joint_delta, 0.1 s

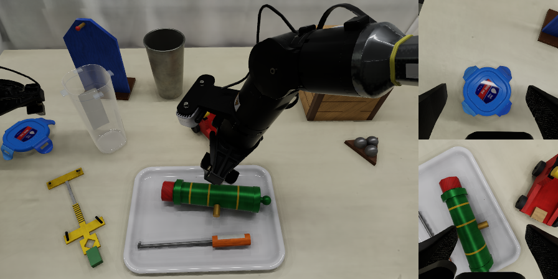R joints 38 107 -72 8 44 -30, 302 -19 94, 15 24 -96, 90 -43 3, 86. L joints 9 105 -58 7 21 -12, 401 382 84, 44 14 -89, 27 -96 -2, 99. Camera 20 10 484, 63 -1 -78, 1 -100 2

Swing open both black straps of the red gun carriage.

R444549388474512641504 L500499497499503500501
